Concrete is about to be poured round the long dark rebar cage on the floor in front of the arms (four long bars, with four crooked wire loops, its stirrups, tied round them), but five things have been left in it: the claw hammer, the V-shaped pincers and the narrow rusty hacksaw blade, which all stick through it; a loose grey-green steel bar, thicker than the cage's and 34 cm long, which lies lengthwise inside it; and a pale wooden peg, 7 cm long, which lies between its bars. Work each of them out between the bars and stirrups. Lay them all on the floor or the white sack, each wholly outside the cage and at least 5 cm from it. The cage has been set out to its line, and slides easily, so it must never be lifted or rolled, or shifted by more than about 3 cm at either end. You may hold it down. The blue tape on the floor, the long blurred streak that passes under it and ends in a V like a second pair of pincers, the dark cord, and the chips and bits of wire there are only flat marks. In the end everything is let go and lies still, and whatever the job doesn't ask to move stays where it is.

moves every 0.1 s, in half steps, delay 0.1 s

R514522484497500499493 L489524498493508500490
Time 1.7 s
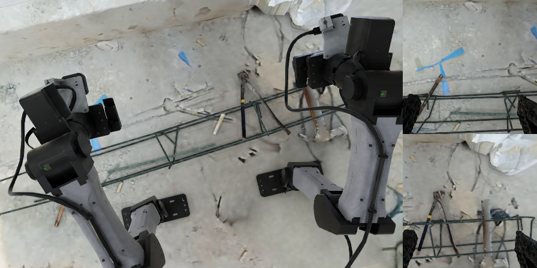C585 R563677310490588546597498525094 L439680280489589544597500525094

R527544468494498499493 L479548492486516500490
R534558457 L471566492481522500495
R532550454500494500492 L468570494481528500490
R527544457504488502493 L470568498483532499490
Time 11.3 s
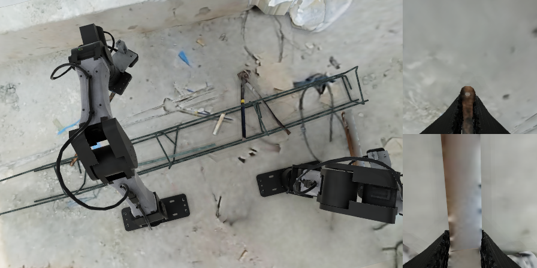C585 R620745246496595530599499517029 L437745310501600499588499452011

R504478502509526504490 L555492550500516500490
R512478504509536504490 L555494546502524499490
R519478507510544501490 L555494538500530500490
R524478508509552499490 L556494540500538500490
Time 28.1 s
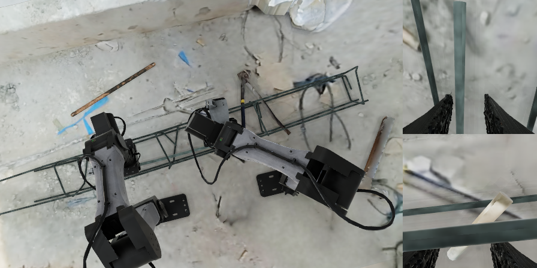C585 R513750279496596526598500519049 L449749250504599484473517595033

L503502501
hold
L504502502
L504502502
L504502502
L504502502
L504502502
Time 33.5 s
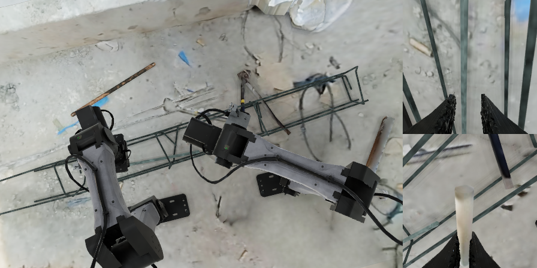C585 R516725264501600508593501465009 L444737253501599484481516597027

R518492406492474495492 L517524487
R520496404493472497492 L514528491
R520498404493472497492 L507530493
R520498416493476497492 L506528494
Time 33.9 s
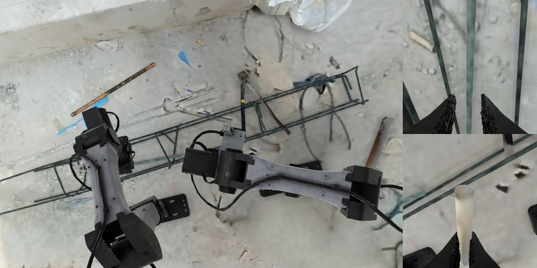C585 R516725250501600508598500482009 L446741251503598481481519596027

R520510423493476497492 L504526495
R523526424493472497492 L502526496
R519526436493476500492 L501522494
R509538447492476505492 L500520496
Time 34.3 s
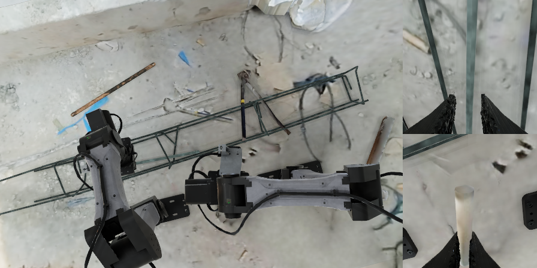C585 R519728240503600508600497497009 L447744250503598481481519596027

R502548454491476508492 L500518496
R503554453493474507492 L501518494
R497550457491474508492 L500518493
R490542466491480508492 L500518493
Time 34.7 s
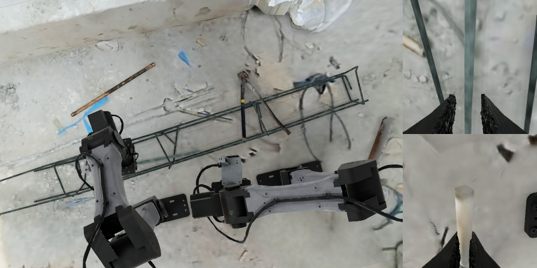C585 R522737234504600508599495510009 L447747250503598482481518596027

R491538470493484507492 L500516493
R492532472492486505492 L500514493
R494522475492488503492 L498510494
R494518480492492503492 L500508493
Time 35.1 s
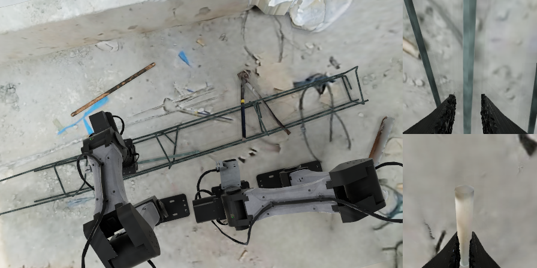C585 R522744231501600508598498518009 L447749250503598482481518596027

R495518482494494502492 L500506493
R501520483493494500492 L499504491
R501518483493494500492 L499504491
R499518484493494500492 L499504491
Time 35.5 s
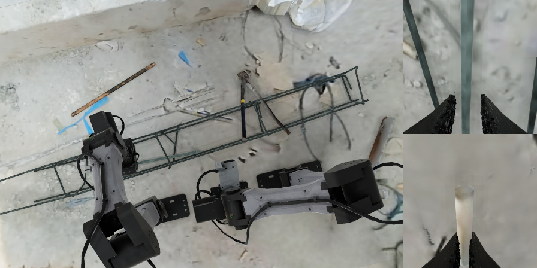C585 R521747231500600508598499520009 L447749250503598482481518597027

R499516484493496500492 L501504490
R501512483494496499492 L501504490
R502506485494496499492 L501504490
R502502485494496499492 L499504491
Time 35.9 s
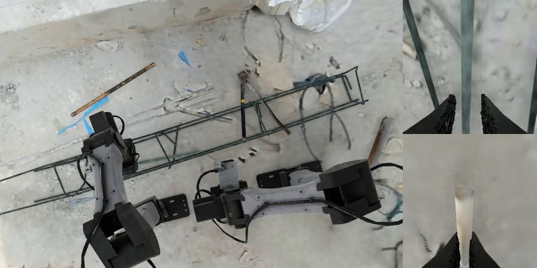C585 R521750231499600507598499520009 L447749250503598482481518597027

R503502486494496499492 L499504491
R503502486493496497492 L500502493
R506502487493496497492 L500502496
R506500487493496497492 L500502496
